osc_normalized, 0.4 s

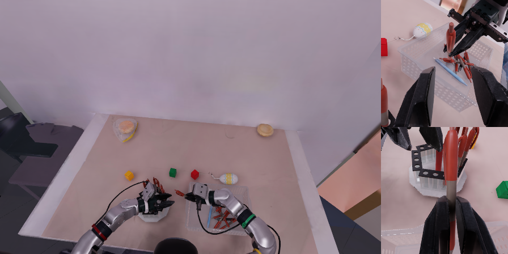R 330 -3 154, 15 88 -44, 99 -12 9, 8. L 307 66 175, 37 -90 -21, -83 -43 36, 36. Camera -46 -31 991, 68 3 -73, 6 -100 1

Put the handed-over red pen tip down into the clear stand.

[-0.001, 0.004, 0.002, 0.000, 0.000, 0.000, 1.00, 0.044, -0.048, 0.039, -0.010, 0.007, -0.010, 0.28]
